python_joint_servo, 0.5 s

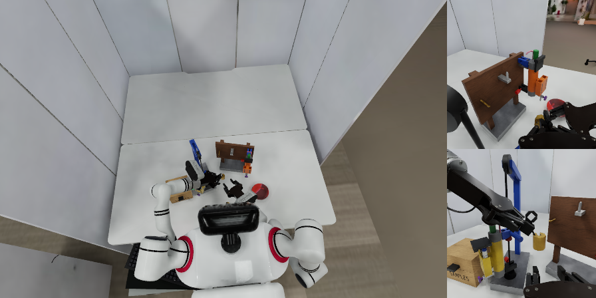R joints -25 122 -134 -95 -48 0 46, 355 -28 144, 83 47 -31, 49 -87 1, 37. L joints -19 -129 74 102 127 88 -125, 366 19 215, 35 -73 -58, -91 -42 -2, 3. Camera -112 20 1326, 49 -3 -87, -10 -100 -2
right.servo_j([-0.431, 2.126, -2.333, -1.655, -0.832, -0.004, 0.799])
right.gripper.move(0.037)
left.servo_j([-0.337, -2.256, 1.290, 1.782, 2.224, 1.539, -2.175])
left.gripper.move(0.003)

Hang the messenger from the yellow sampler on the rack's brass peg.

right.servo_j([-0.432, 2.125, -2.336, -1.653, -0.827, -0.005, 0.800])
right.gripper.move(0.036)
left.servo_j([-0.292, -2.223, 1.470, 1.765, 2.283, 1.389, -2.293])
left.gripper.move(0.000)
